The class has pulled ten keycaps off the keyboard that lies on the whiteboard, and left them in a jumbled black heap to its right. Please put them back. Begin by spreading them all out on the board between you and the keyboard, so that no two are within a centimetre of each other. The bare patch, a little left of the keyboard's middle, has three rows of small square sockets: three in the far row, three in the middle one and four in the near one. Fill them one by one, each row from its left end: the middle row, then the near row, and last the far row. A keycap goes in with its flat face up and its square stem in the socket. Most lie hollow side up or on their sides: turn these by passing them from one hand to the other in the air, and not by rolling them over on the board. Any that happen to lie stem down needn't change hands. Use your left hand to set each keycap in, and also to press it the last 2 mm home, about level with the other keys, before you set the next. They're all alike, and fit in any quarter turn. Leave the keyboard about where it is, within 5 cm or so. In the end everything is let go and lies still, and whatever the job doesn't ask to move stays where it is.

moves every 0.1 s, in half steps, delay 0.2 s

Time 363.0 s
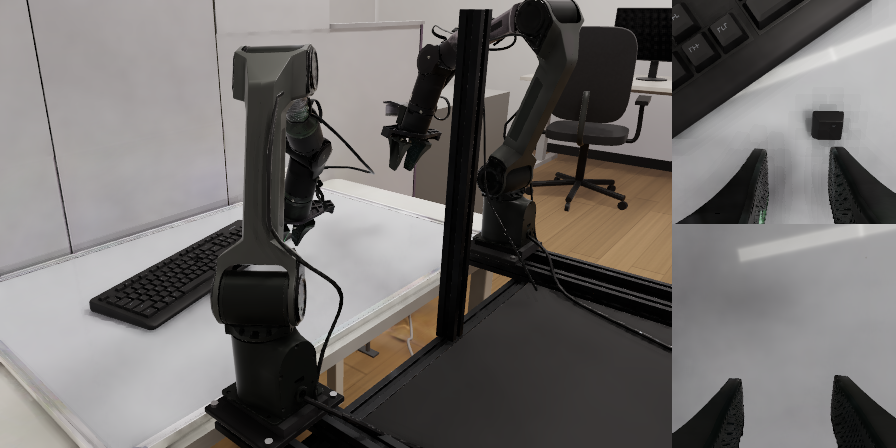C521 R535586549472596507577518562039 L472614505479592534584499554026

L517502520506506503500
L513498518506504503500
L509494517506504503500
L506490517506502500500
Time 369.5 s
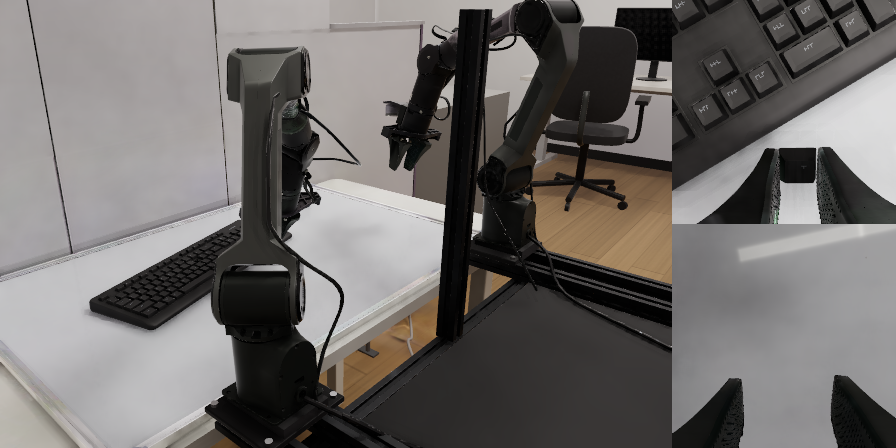C521 R535586549472596507577518562039 L464611507478592533579497562015

L420496476486472483490
L432496481488476486490
L428502477486474483490
L422508472483472483490
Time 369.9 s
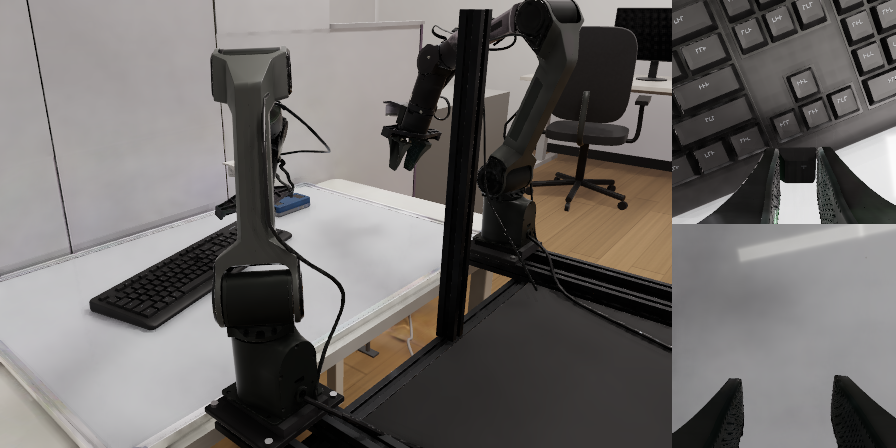C521 R535586549472596507577518562039 L453609504482595524568494573015

L433510474484478485490
L430512471484474482490
L429512473484474482490
L435512476484476485490
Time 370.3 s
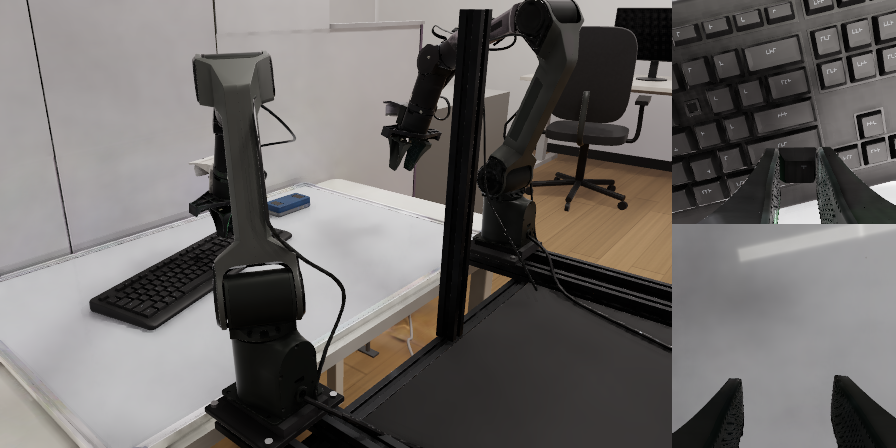C521 R535586549472596507577518562039 L442607500488598516557494582015

L444518474484478485490
L456526474486480486490
L463530475487482487490
L473528479489484489490
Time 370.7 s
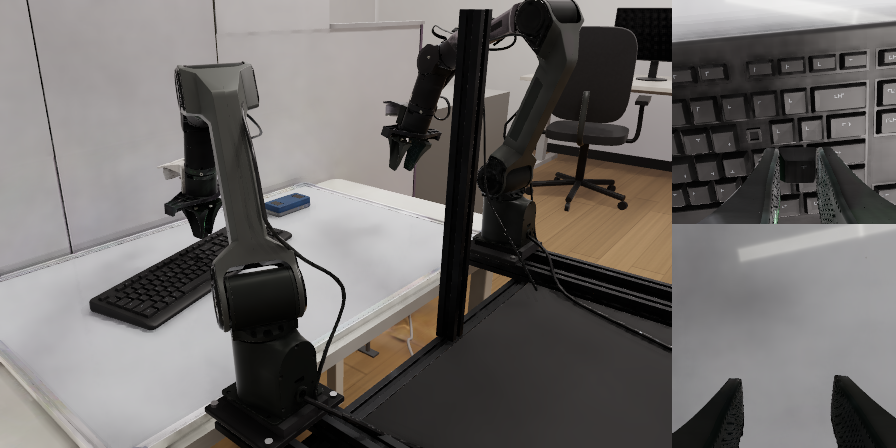C521 R535586549472596507577518562039 L432607497494599508545495589015

L481522485491488492490
L490522487493494496490
L497522492
L500524492
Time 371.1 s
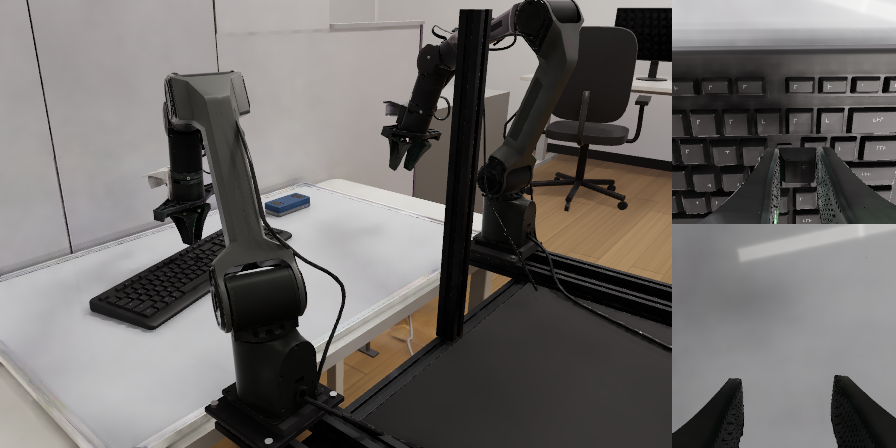C521 R535586549472596507577518562039 L429610494498600504538497592015

L500526492496500501490
L503528491
L504530490
L504530493
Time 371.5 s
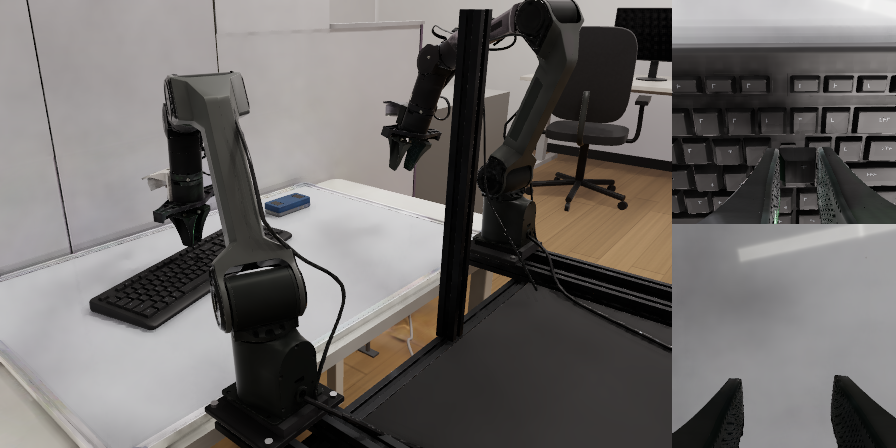C521 R535586549472596507577518562039 L429610493499600502538498592015

L503530494496500501490
L501524496
L499520496
L499520496
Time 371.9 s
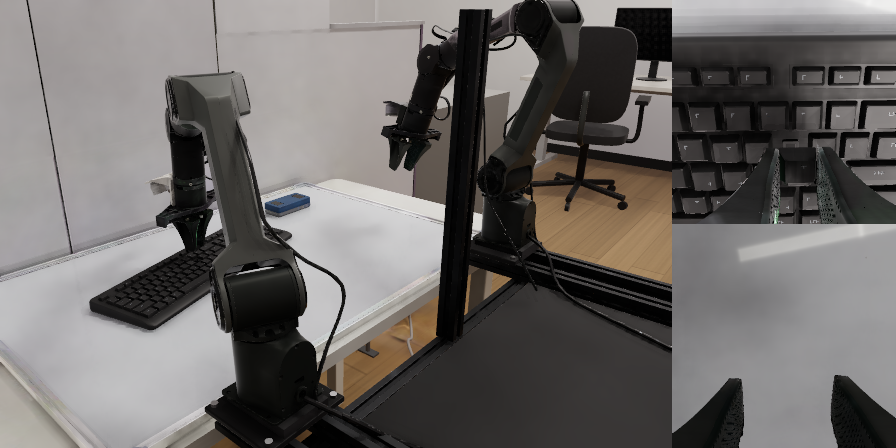C521 R535586549472596507577518562039 L430612493499600502539499592015

L497520494
L497520494
L499518496
L499512499
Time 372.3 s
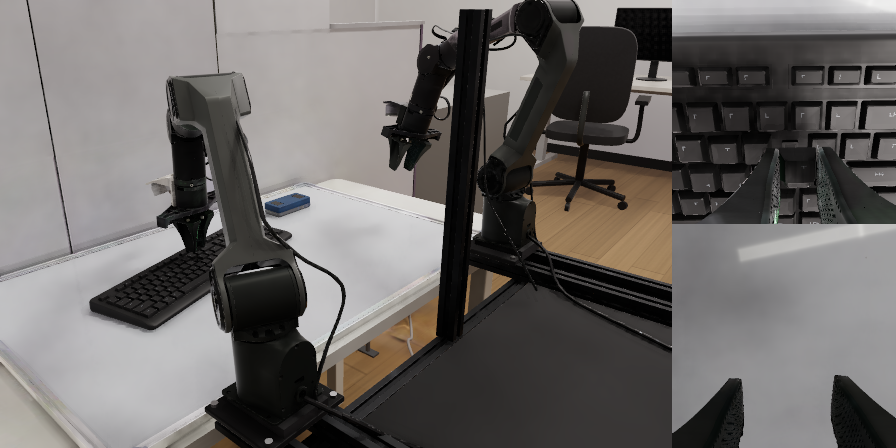C521 R535586549472596507577518562039 L431613492499600501539499592015

L499504499
hold
hold
hold
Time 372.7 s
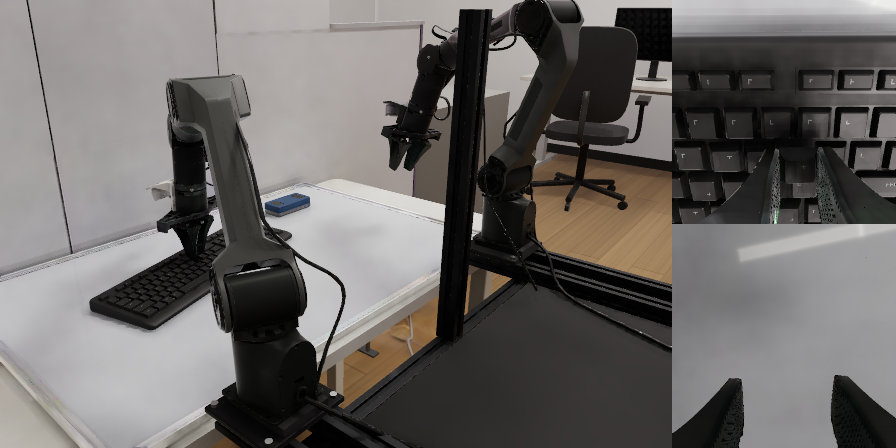C521 R535586549472596507577518562039 L430615492499600500539501592015

hold
L500502500
L501504499500502503490
L503506497
L504504499
L504502501
hold
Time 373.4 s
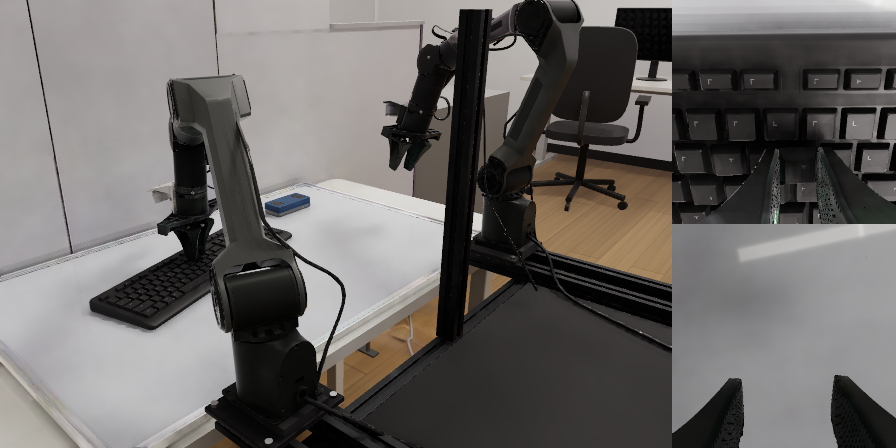C521 R535586549472596507577518562039 L431616491498600499539501592015

L501500501
L503500500500502500490
hold
L503500500
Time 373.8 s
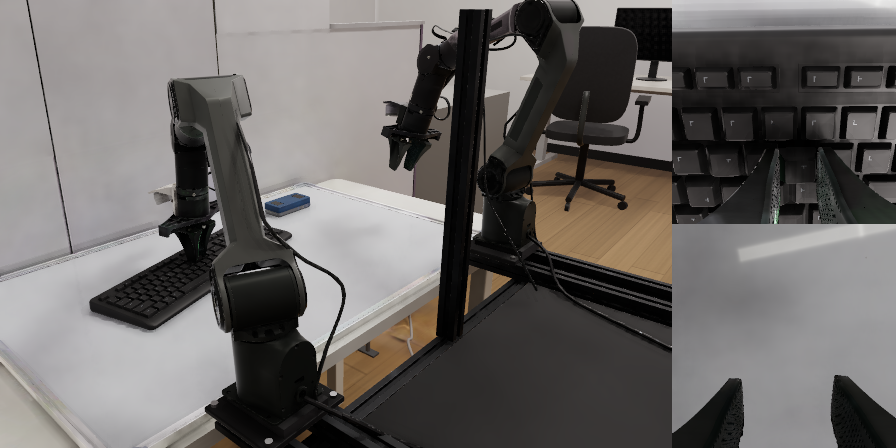C521 R535586549472596507577518562039 L431617491498600499539501592015

hold
hold
hold
hold
L501498501499502501514
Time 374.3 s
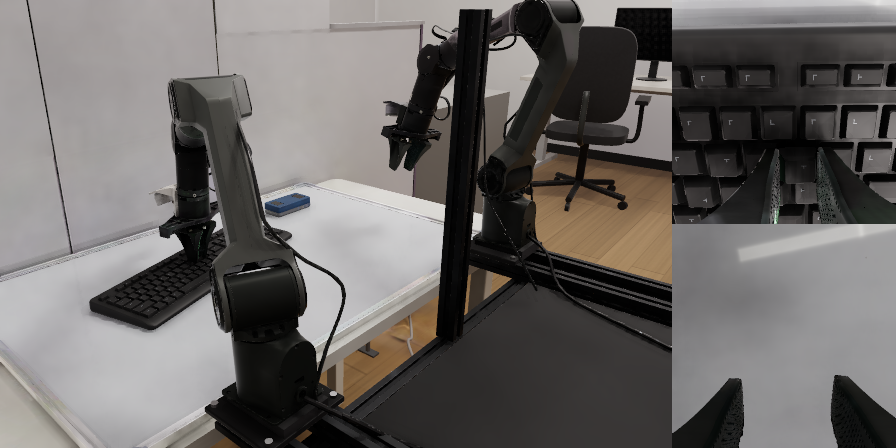C521 R535586549472596507577518562039 L431617491498600500540501592015

L501498501499502501506
hold
hold
hold
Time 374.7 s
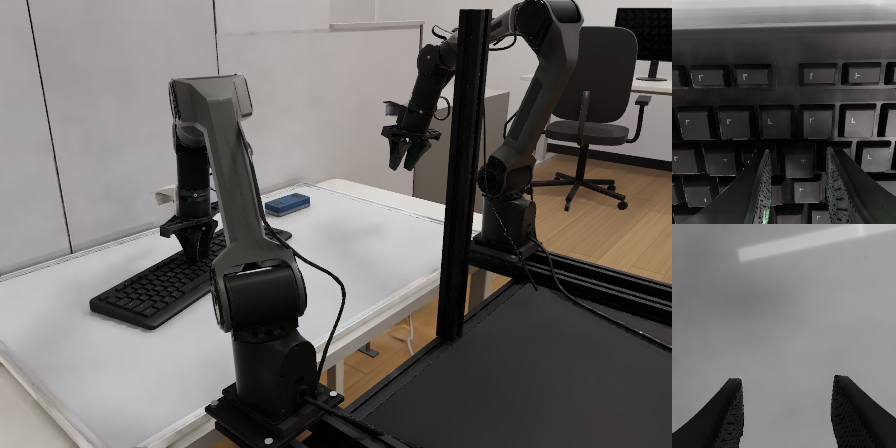C521 R535586549472596507577518562039 L431617491497600499540502591022

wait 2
L499490501503500500500
L500482500
L500484500
L500486500
L500488500
L500490500
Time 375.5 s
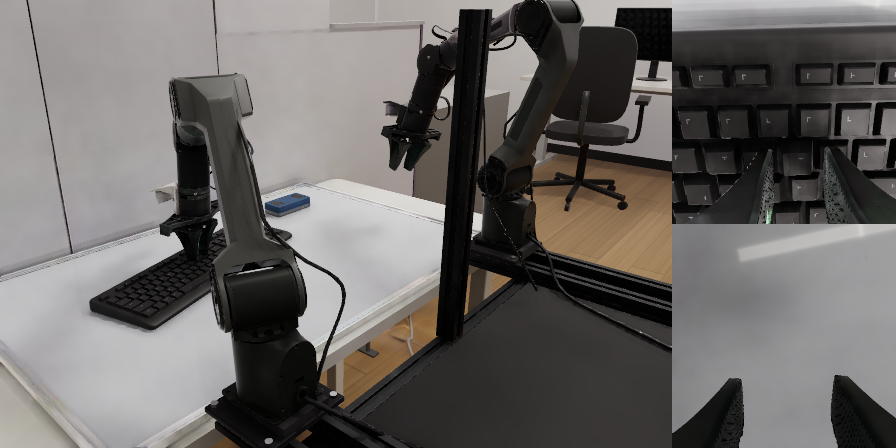C521 R535586549472596507577518562039 L431616492497600500541501591021

L500490500
L500492500
L500494500
hold
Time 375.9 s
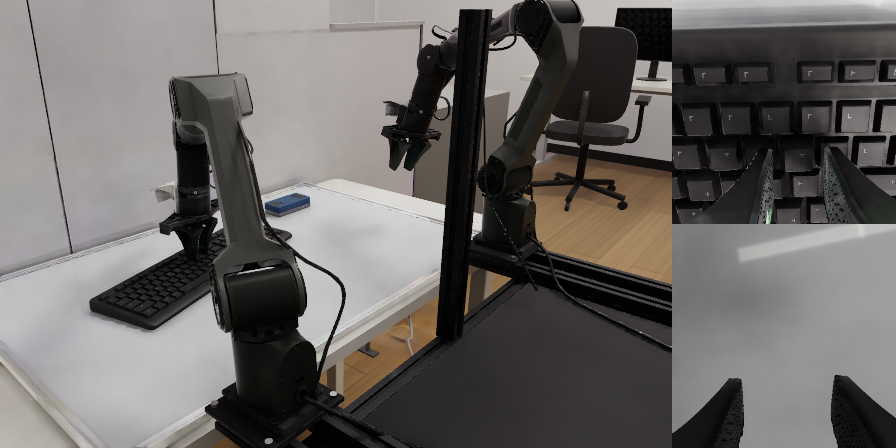C521 R535586549472596507577518562039 L431616491497600500541501591021

hold
hold
hold
L500502500501500501479
L500502500501500501479
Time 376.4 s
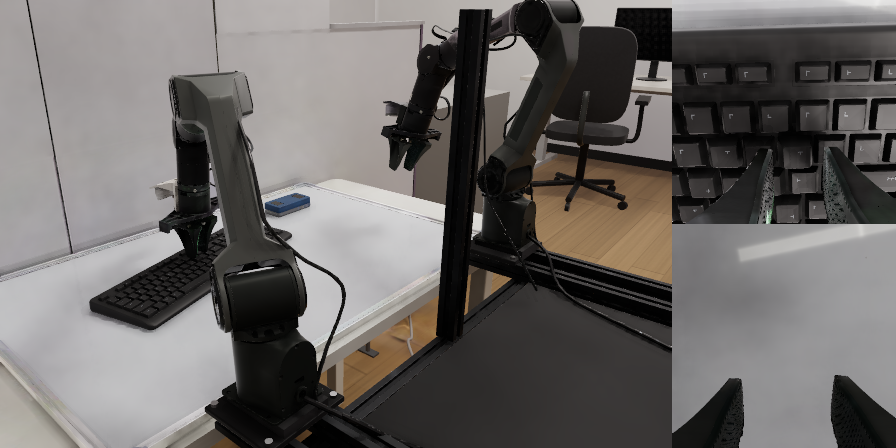C521 R535586549472596507577518562039 L431615492496600501541501591021

L500502500500498500492
hold
hold
hold
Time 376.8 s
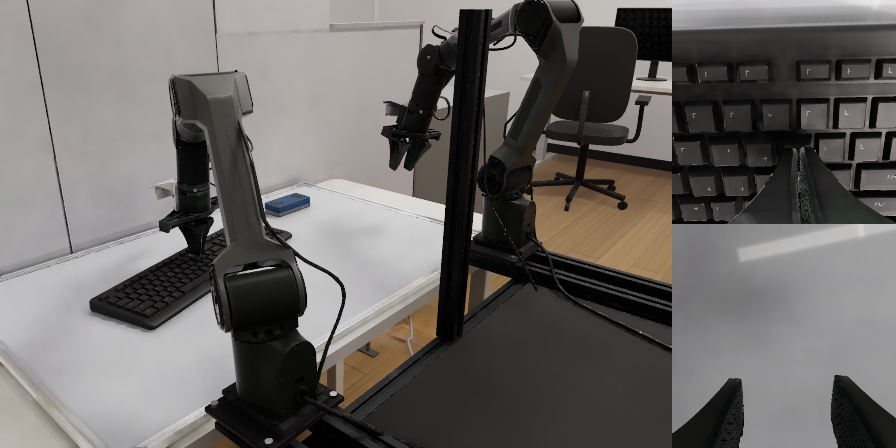C521 R535586549472596507577518562039 L431615492496600501541501591000

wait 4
L499508501
L497514503
L499524499496500499500
L500532494493500499500
L500536492491500497500
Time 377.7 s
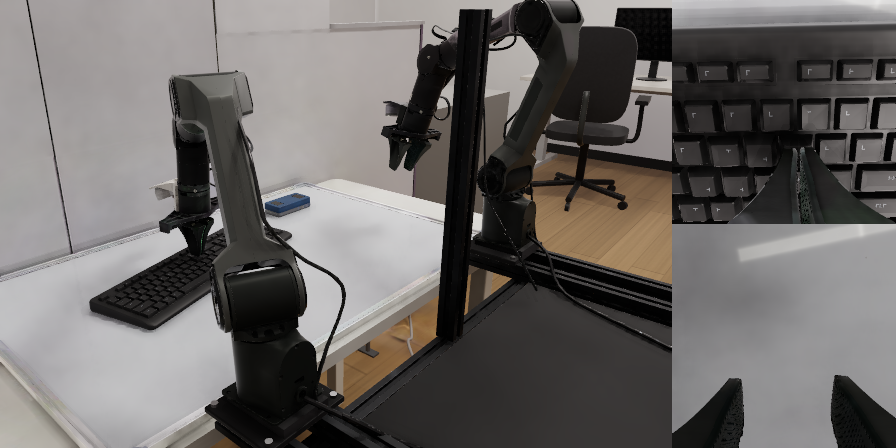C521 R535586549472596507577518562039 L431615491497600500540501592000

L501534490493500496500
L501532490491500497500
L501532490493500499500
L501530490493500499500
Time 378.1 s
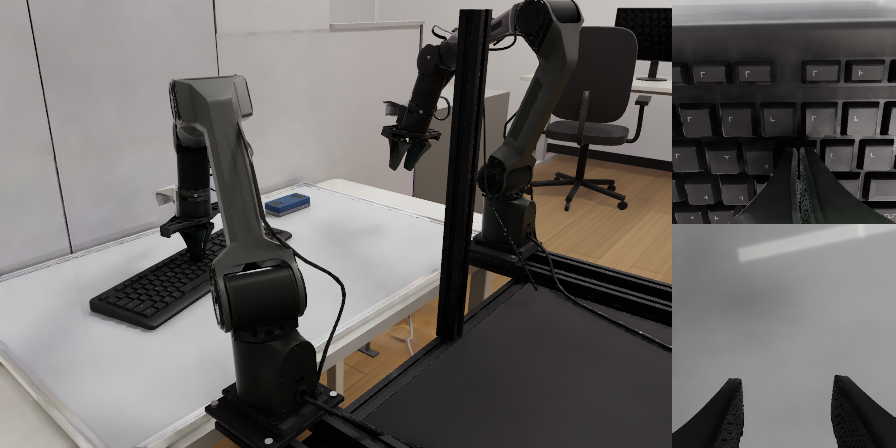C521 R535586549472596507577518562039 L432617491497600498540503592000

L499516496499500499500
L497500503501500501500
hold
L497504500
L497504500
L499504501
L497504500
L497504500
L497504500
L499504501
L499504501
L499504501
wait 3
L501464490506500508540
L505424480509500517540
L515406453515500525529
L524396435517500531509
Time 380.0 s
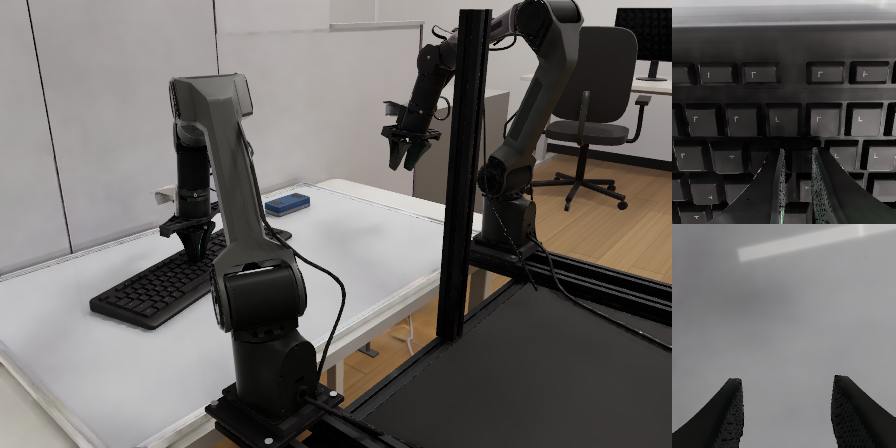C521 R535586549472596507577518562039 L431616490495600499540503592021

L524416437516500527500
L519442452513500518500
L512460467510500513500
L510468476507500510500
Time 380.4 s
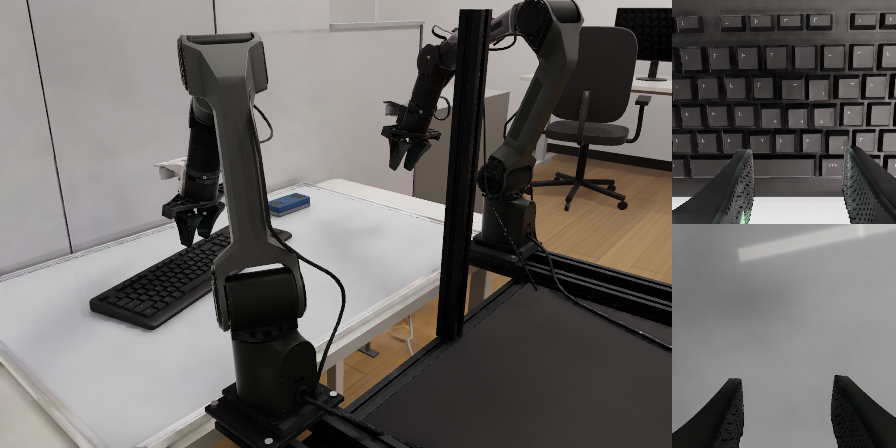C521 R535586549472596507577518562039 L433603480480598506540503592039

L508472480506500508500
L508474483507500507500
L508476486506498506500
L507476487506498506500
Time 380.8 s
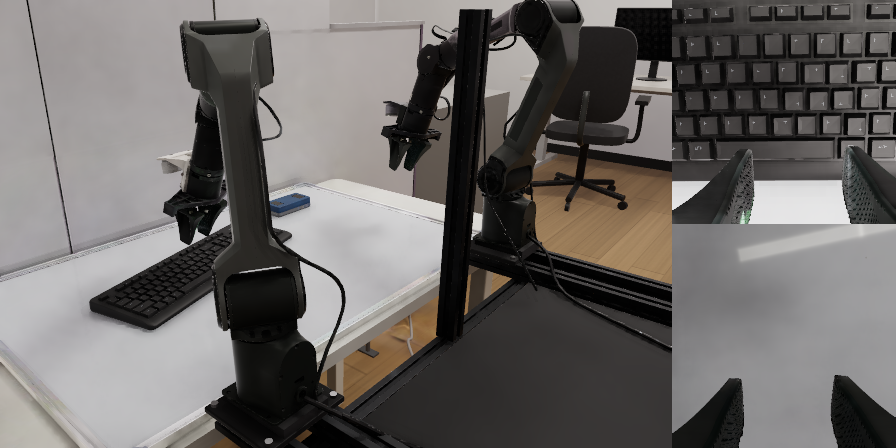C521 R535586549472596507577518562039 L434599476475596509540502592039

L507476487506500506500
L507478487504500504500
L507480493
L506484497
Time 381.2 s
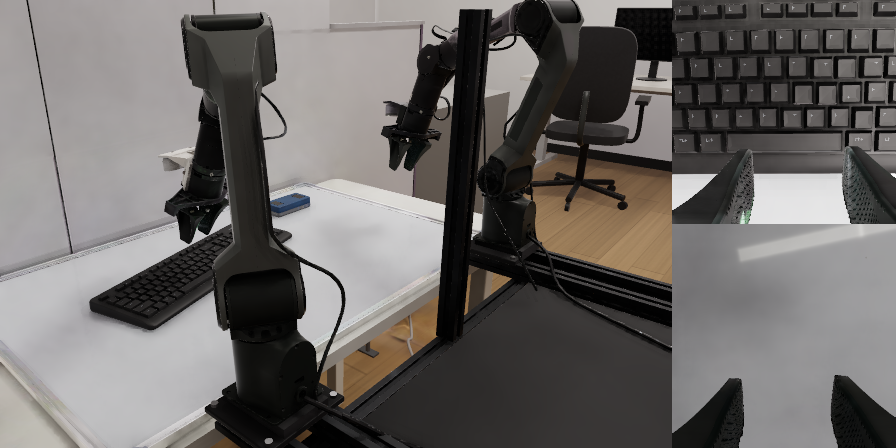C521 R535586549472596507577518562039 L435598474472595511539501592039

L504484499
L503486497
L503486497
L503486497
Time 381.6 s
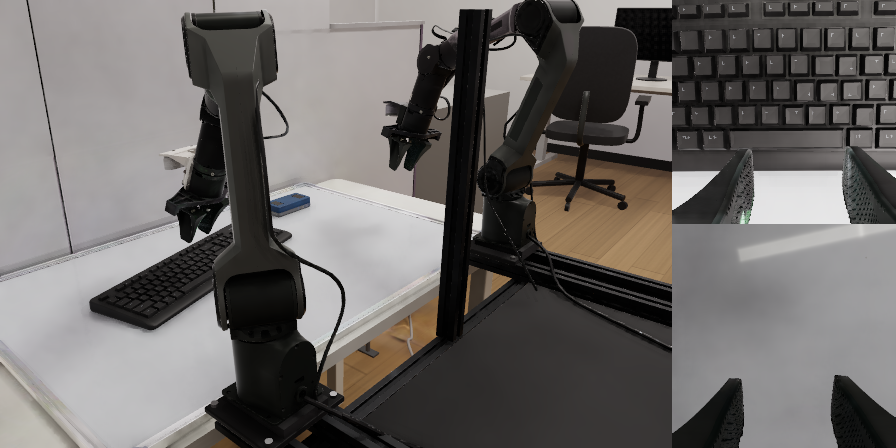C521 R535586549472596507577518562039 L435597473471595511539501592039

L501488499
L501494499
L501498496
hold
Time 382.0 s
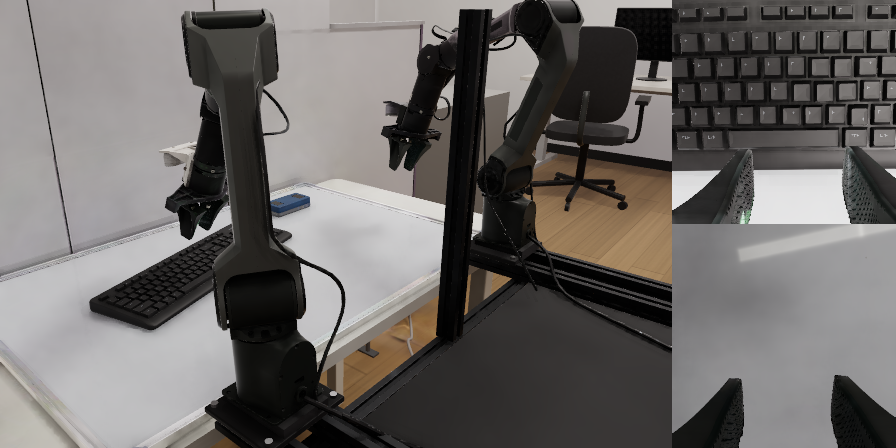C521 R535586549472596507577518562039 L436596474471595513539500592039

hold
hold
hold
hold
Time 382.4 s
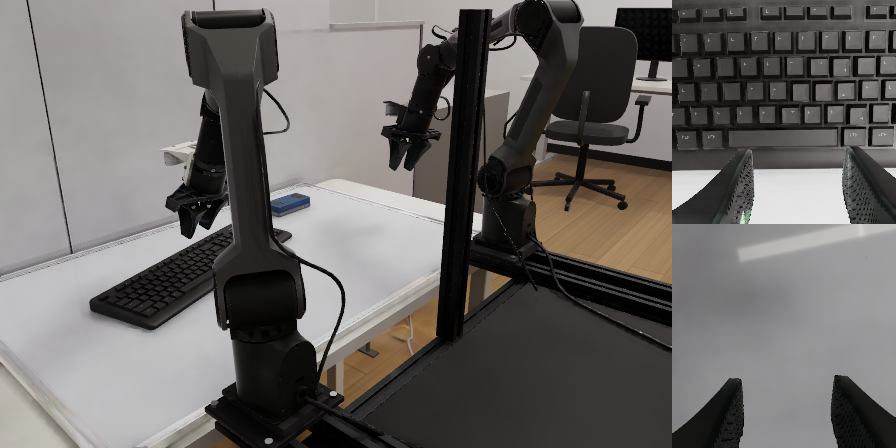C521 R535586549472596507577518562039 L436595474471595513539500592039

hold
hold
hold
hold
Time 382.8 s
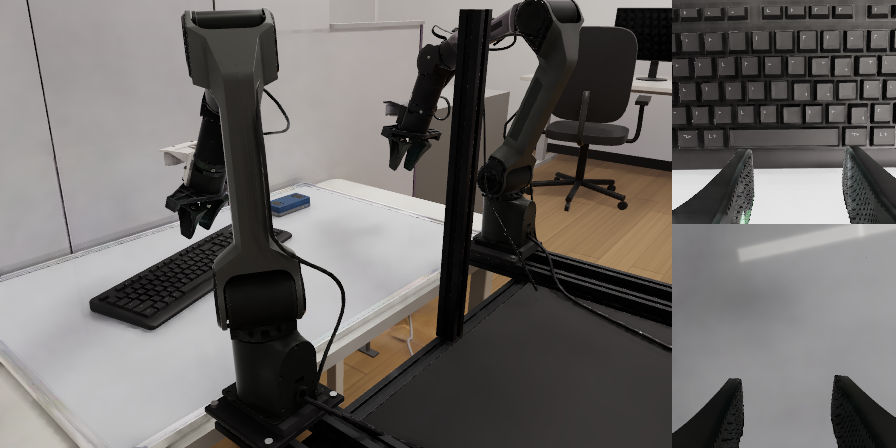C521 R535586549472596507577518562039 L436595473471595513539500592039

hold
hold
hold
hold
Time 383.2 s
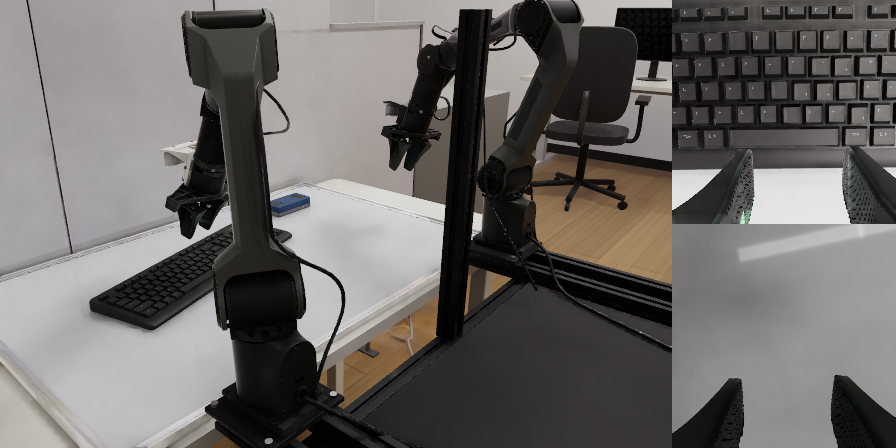C521 R535586549472596507577518562039 L436595473471595513539500592039

done
